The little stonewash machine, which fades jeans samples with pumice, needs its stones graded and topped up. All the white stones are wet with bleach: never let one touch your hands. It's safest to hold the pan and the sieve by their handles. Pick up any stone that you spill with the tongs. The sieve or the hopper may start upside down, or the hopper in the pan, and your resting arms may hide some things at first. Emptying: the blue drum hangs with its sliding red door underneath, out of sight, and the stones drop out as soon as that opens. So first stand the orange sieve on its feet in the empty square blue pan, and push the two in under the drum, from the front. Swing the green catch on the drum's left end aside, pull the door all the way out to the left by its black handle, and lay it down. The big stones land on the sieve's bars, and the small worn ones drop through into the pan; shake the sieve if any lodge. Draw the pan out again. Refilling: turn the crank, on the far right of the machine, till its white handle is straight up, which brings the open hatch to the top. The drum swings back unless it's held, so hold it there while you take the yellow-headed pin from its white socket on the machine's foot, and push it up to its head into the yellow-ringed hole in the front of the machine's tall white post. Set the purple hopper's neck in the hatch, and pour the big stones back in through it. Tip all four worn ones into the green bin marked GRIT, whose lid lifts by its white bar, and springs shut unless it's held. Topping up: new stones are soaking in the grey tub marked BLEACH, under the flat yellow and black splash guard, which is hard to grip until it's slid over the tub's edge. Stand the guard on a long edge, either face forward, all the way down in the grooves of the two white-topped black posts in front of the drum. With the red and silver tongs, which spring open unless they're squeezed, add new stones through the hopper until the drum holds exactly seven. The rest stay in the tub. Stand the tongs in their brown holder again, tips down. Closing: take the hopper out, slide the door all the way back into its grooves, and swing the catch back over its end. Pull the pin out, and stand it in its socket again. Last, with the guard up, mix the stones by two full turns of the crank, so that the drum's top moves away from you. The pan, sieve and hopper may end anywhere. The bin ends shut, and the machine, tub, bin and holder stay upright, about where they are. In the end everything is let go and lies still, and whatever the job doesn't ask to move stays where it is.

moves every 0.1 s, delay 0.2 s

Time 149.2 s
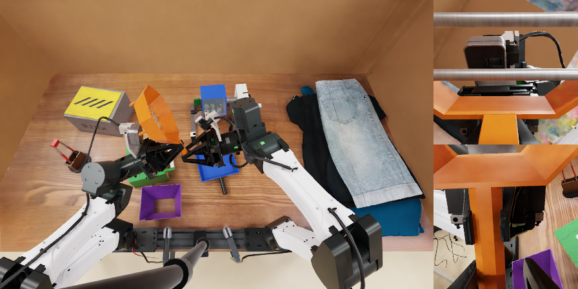C563 R477628307403517480492554584031 L478619311592470527508450414016

R498490500504499502500
R498490500504499502500
R498490500503499502500
R498490500503499501500
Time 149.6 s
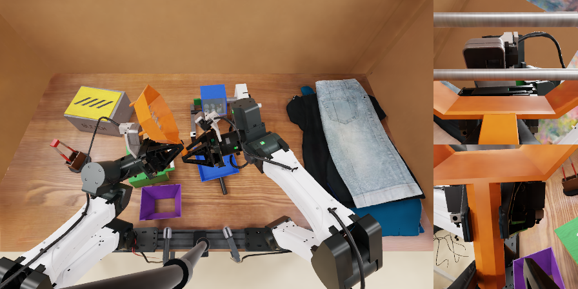C563 R477629307403517480492554584031 L478619311592470527508450414016

R498491500503499501500
R498490500503499501500
R498490500503499502500
R498490500504499502500
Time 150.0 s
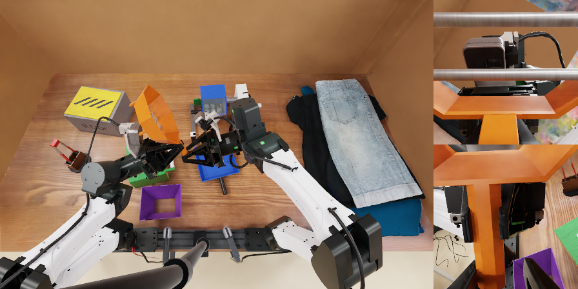C563 R477629307404517480492555583031 L478619311592470527508450414016

R498490500503499502500
R499491500503499501500
R499491499
R499491499503499501500
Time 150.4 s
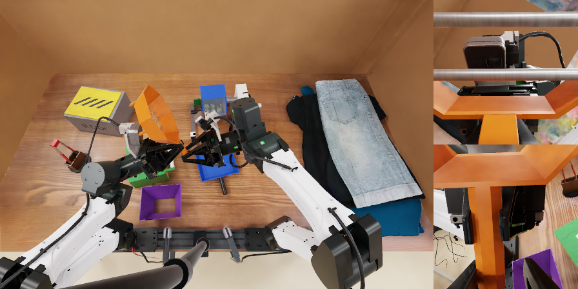C563 R477628307403517480492554584031 L478619311592470527508450414016

R498490500503499502500
R498490500503499502500
R498490500503499502500
R499491499
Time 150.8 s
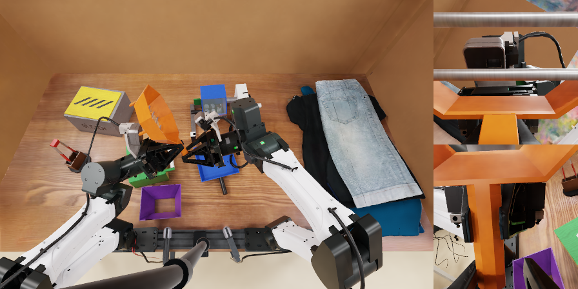C563 R477628307403517480492554584031 L478619311592470527508450414016

R499491499
R499491499
R499491499
R499491499
R499491499
R499491499
R499493499
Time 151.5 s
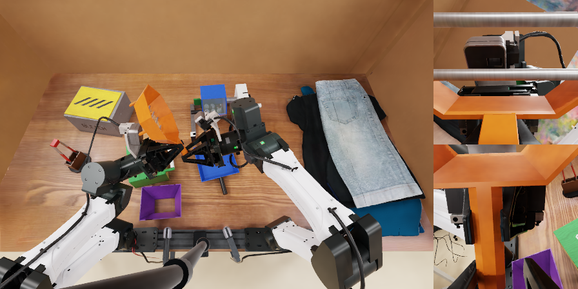C563 R477628307403517480492553584031 L478619311592470527508450414016

R499496499
R499498499
R500498500
R500498500
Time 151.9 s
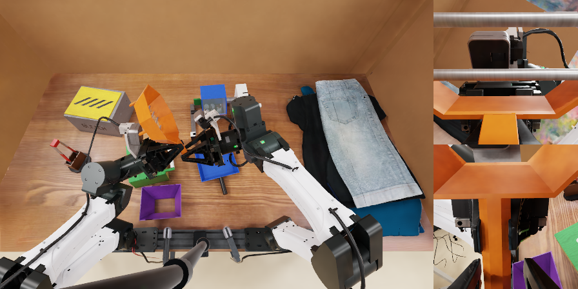C563 R477626307403516479490552585031 L478619311592470527508450414016

R500498500
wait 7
R500499500500500500468
R500500500500500500468
R500500501500500499485
R500501501500501499485
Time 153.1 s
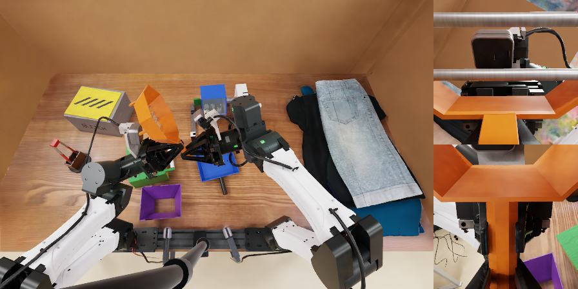C563 R477626307403515479490552585016 L478619311592470527509450414016

R500501501501501500485
R500502501
R500502501
R500502501
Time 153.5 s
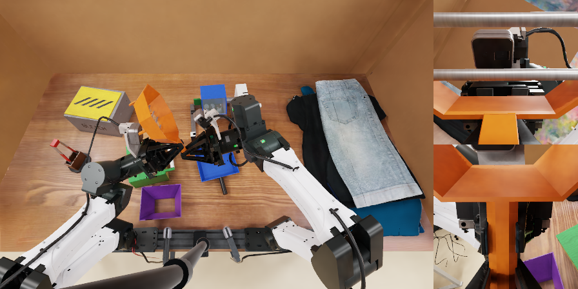C563 R477626307404516479490552585016 L478619311591470527508449414016

R500502501
R500502501
R500503501
R500502501
R500502501
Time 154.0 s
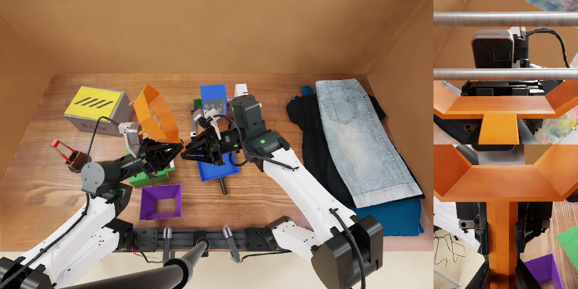C563 R476626307403515479490552585016 L478619311591470527509450414016

R500502501 L500501499499500501517
R500502501 L500501499499500501517
R500503501 L500501499500500500514
R501504500
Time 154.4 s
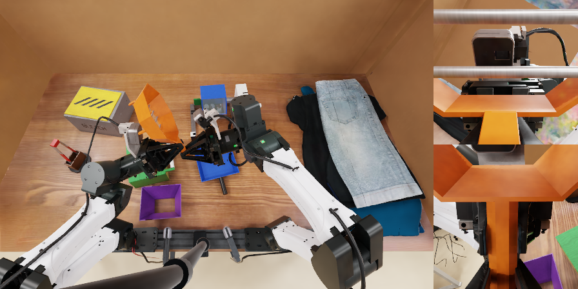C563 R476625307403515479490551585016 L478619311592471527509449414031

R501503500
R501503499 L500502501
R501503499 L500502501
R501503499 L500502501
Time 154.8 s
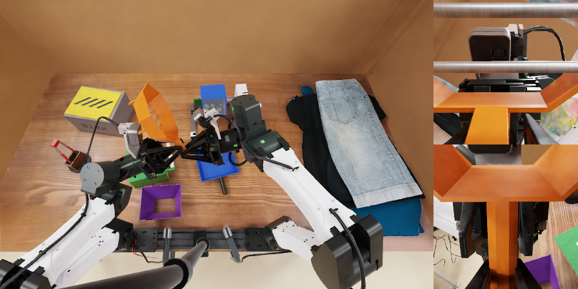C563 R476625307403515480490551586016 L478618310592470526509450414031

R501503499 L491505499
R501503499 L484507496
R501503499 L480513496496500501500
R501503499 L487514496494502501500
R501502499 L490513495493503501500
L490513496493502501500
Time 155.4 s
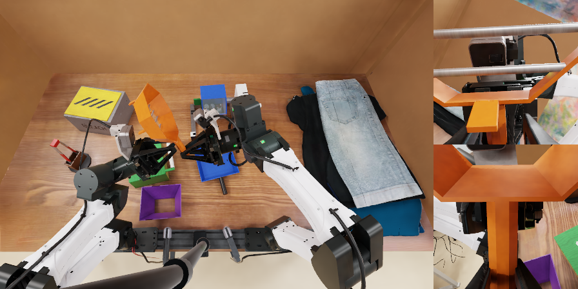C563 R476626307403516480490551585016 L473618309591468526510455411032

L490514498493501501500
L491513498494501500500
L491512498493501500500
L491513500492501500500
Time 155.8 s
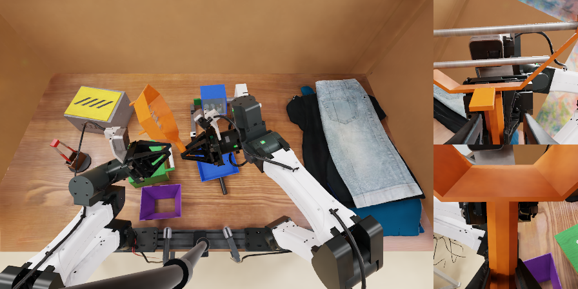C563 R476626307403516480491552585016 L470619307592468525509456411032

L491513501492501500500
L493513502491501500500
L496512503491501499500
L497510502492501499500
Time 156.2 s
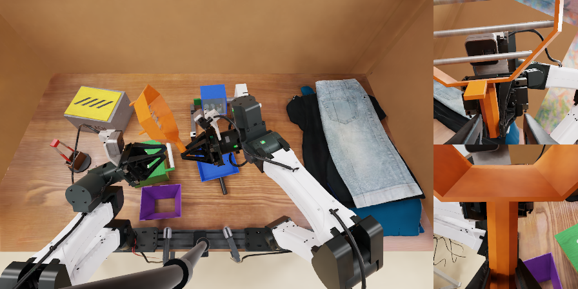C563 R476626307403516480491552585016 L467620306592469524509455411032

L497508502494500499500
L497507503495499499500
L498507503495499499500
L497507503496499499500
